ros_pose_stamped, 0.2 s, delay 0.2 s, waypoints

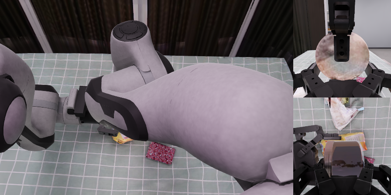R 465 -19 163, 0 1 -100, 2 -100 -1, 59. L 464 -9 128, 1 -100 0, -100 -1 0, 85. Camera 84 -80 887, 50 3 -86, 7 -100 0
right_pose: {position: {x: 0.4655, y: -0.0193, z: 0.1626}, orientation: {x: -1.000, y: -0.009, z: -0.001, w: 0.003}}
right_gripper: {position: 0.0586}
left_pose: {position: {x: 0.4639, y: -0.0092, z: 0.1277}, orientation: {x: 0.505, y: -0.497, z: 0.502, w: 0.496}}
left_gripper: {position: 0.0849}

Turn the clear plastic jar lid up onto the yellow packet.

right_pose: {position: {x: 0.4654, y: -0.0195, z: 0.1627}, orientation: {x: -1.000, y: -0.009, z: -0.001, w: 0.003}}
right_gripper: {position: 0.0184}
left_pose: {position: {x: 0.4639, y: -0.0092, z: 0.1277}, orientation: {x: 0.506, y: -0.499, z: 0.499, w: 0.496}}
left_gripper: {position: 0.0383}
